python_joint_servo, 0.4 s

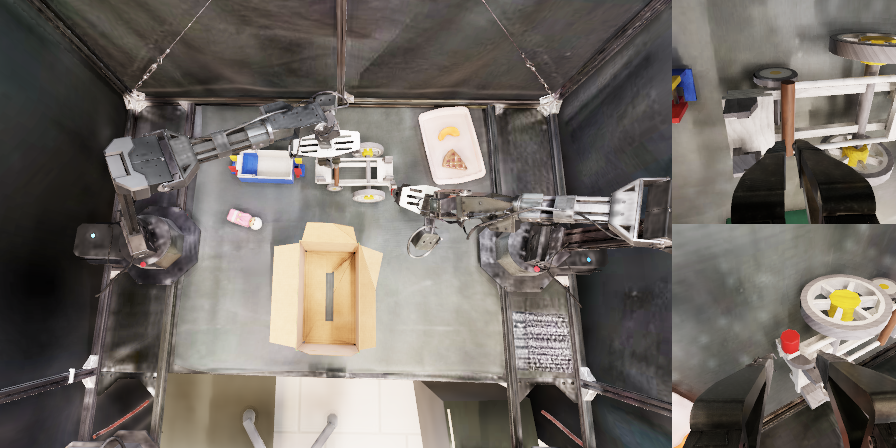R joints -14 -14 53 -35 23 -69, 132 -155 82, 35 43 -83, 1 89 46, 29. L joints 27 25 -10 -4 68 -66, 200 18 102, -1 -15 -99, 5 -99 15, 5. Camera -144 -1 987, 21 1 -98, 2 -100 -1
right.servo_j([-0.253, -0.243, 0.917, -0.605, 0.393, -1.212])
right.gripper.move(0.029)
left.servo_j([0.467, 0.431, -0.181, -0.072, 1.180, -1.159])
left.gripper.move(0.005)

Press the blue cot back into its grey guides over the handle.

right.servo_j([-0.246, -0.302, 0.930, -0.543, 0.430, -1.264])
right.gripper.move(0.030)
left.servo_j([0.476, 0.400, -0.196, -0.066, 1.221, -1.156])
